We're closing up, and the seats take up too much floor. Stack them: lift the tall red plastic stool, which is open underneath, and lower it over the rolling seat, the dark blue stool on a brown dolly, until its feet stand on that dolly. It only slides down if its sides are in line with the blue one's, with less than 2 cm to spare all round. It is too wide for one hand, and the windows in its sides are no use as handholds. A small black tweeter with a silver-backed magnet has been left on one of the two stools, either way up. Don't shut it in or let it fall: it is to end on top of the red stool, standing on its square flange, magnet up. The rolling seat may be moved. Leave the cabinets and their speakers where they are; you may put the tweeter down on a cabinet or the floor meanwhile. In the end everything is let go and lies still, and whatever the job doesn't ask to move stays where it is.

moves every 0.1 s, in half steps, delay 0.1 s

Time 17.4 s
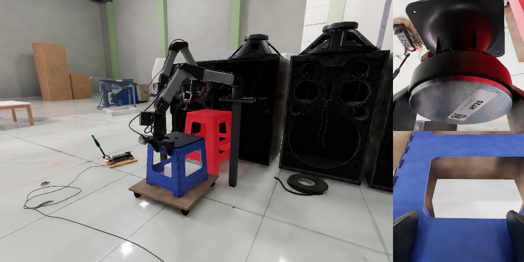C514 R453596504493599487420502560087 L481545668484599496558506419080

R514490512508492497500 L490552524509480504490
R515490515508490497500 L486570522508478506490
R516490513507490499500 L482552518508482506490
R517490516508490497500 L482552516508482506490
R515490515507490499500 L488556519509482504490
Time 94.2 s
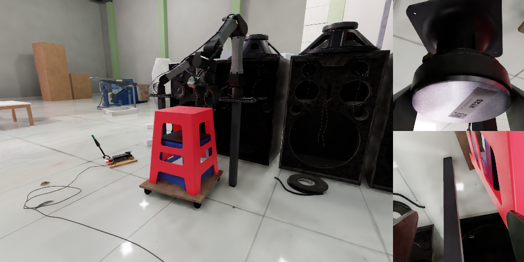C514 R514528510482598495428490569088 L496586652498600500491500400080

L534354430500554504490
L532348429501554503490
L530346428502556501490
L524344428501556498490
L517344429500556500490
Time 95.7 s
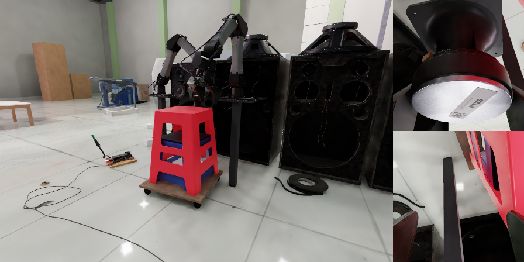C514 R514528510482598495428490569088 L500531602495600504410497456080

L489410433498540495490
L486416429498540495490
L483426421497540497490
L479438420499538497490
L478448424500538500490
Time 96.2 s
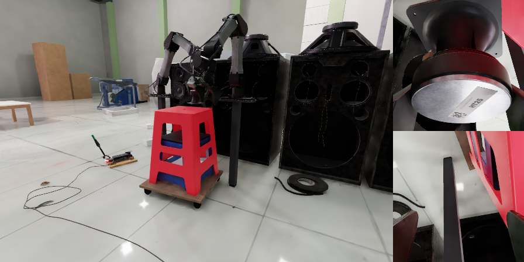C514 R514528510482598495428490569088 L497522588498600503403499477080

L484456450500528500490
L482456449500526500490
L478454443499528497490
L475454429499532497490
L479456441497528497490
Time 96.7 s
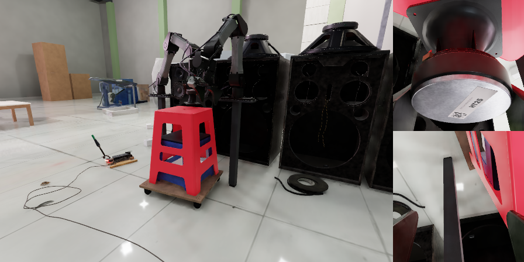C514 R514528510482598495428490569088 L492521574497600504400497496080

L474458442497528497490
L473460445499526497490
L473462439499528497490
L481462453497522497490
L480468459497522497490
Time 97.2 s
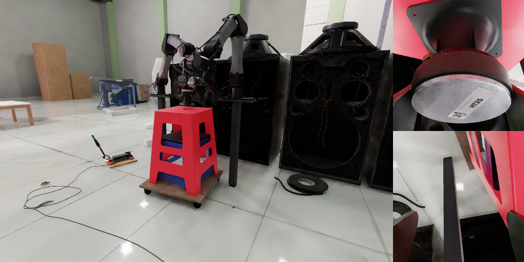C514 R514528510482598495428490569088 L485521560498600504401497512080

L484470470497518497490
L492474468497518497490
L494474472495516496490
L497474477495514496490
L501474481493510495490
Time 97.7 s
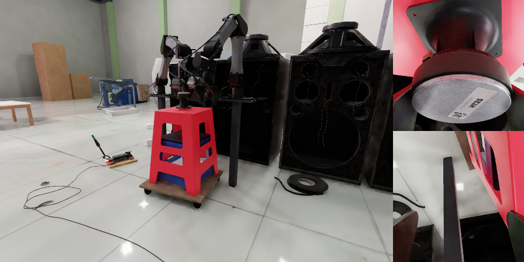C514 R514528510482598495428490569088 L481524555497600506402496520080

L507476483493508495490
L510478482492508494490
L510480482492508494490
L510482482492508494490
L510486482492508492490
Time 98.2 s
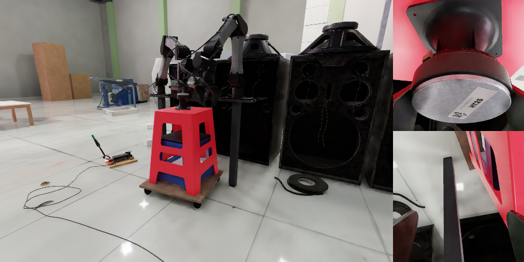C514 R514528510482598495428490569088 L480526555497600507402495522080

L510486482492508494490
L510486482492508494490
L510486482492506494490
L510486482492506494490
L510486482492508494490
L510486482492506494490
L507486488493504495490
L503484497
L503484503
L501486503
